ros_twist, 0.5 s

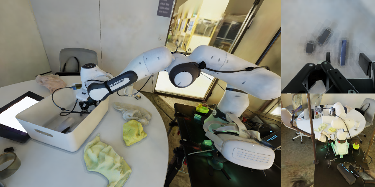R 804 -4 34, 11 -9 -99, -78 -63 -3, 55. Camera 454 548 594, 5 -85 -53, -98 -15 14

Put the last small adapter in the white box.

twist: {linear: {x: -0.001, y: -0.001, z: 0.004}, angular: {x: 0.00, y: 0.00, z: 0.00}}
gripper: {position: 0.055}
